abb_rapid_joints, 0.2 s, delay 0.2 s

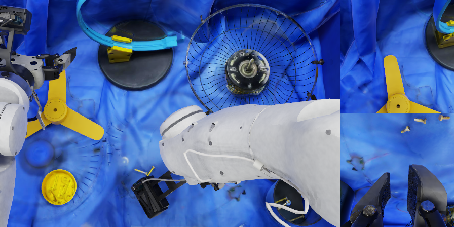R joints -143 102 117 -99 -4 -22 21, 330 -48 98, 0 -3 -100, 87 49 -2, 16. L joints 69 -77 -84 -105 74 1 -62, 553 237 207, 79 -12 -61, -16 -99 -1, 120. Camera 186 4 1022, 27 -1 -96, -3 -100 0
T_ROB_R: MoveAbsJ [-143.3,102.3,116.7,-99.2,-3.8,-22.4,21.0], vmax, fine, tool0;
T_ROB_R: g_MoveTo 16.3;
T_ROB_L: MoveAbsJ [69.5,-76.6,-83.7,-104.9,73.5,0.8,-61.8], vmax, fine, tool0;
T_ROB_L: g_MoveTo 120.2;

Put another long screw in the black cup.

T_ROB_R: MoveAbsJ [-152.8,103.5,120.1,-89.3,-15.5,-27.5,21.4], vmax, fine, tool0;
T_ROB_R: g_MoveTo 16.4;
